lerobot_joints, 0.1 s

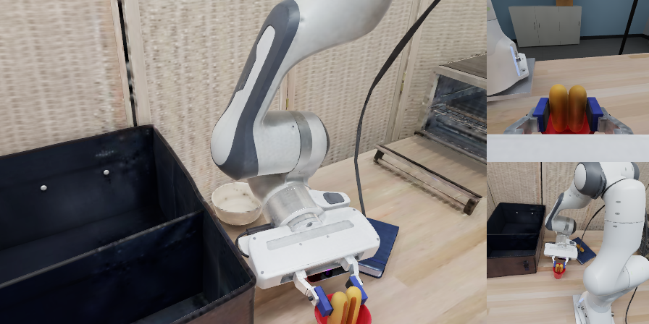R joints 13 28 5 -136 25 94 54, 201 173 102, -94 16 -29, 17 99 0, 43. Camera -89 508 559, 74 -46 -50, -52 -85 0
{"j1.pos": 12.8, "j2.pos": 28.4, "j3.pos": 4.8, "j4.pos": -136.3, "j5.pos": 24.6, "j6.pos": 94.2, "j7.pos": 53.7, "grip.pos": 53}

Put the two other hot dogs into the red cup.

{"j1.pos": 12.8, "j2.pos": 29.6, "j3.pos": 4.8, "j4.pos": -135.8, "j5.pos": 24.6, "j6.pos": 94.8, "j7.pos": 53.4, "grip.pos": 46}
